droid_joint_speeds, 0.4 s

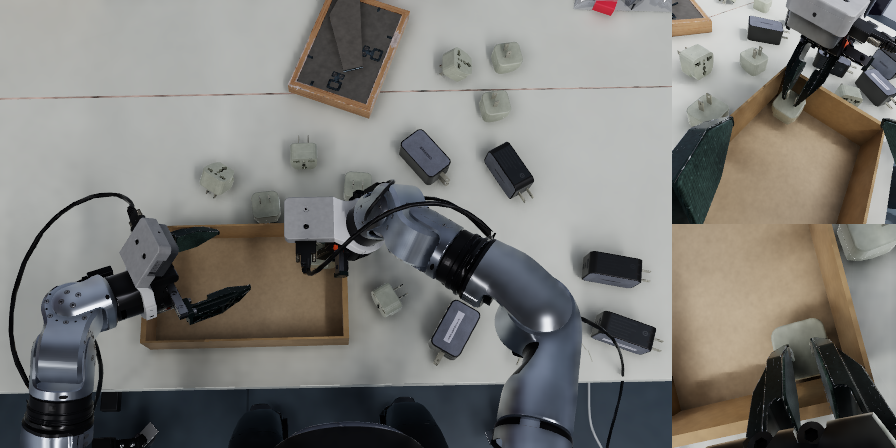R joints -80 -32 73 19 34 33 48, 311 24 43, 0 50 -87, 100 0 0, 14. L joints -14 52 13 -15 -42 47 -60, 273 131 127, 39 -86 -32, -84 -48 26, 82. Camera 54 11 917, 31 -1 -95, -2 -100 0

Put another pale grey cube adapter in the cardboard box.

[-0.03, -0.01, 0.00, 0.00, 0.01, -0.01, 0.04, 0.65, -0.23, 0.11, -0.27, 0.21, 0.25, -0.31, -0.25, 0.60]
